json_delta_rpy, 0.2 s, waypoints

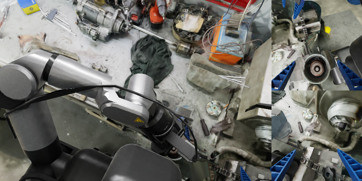R 244 -415 230, 54 20 -82, 37 -93 2, 101. L 192 -118 304, -19 -63 -75, -96 29 0, 100. Camera 141 10 996, 25 11 -96, 40 -92 0

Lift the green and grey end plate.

{"left": {"position": {"x": 0.1, "y": -0.9, "z": 4.2}, "rotation": {"roll": -0.3, "pitch": -0.1, "yaw": 0.0}, "grip": 1.00}}
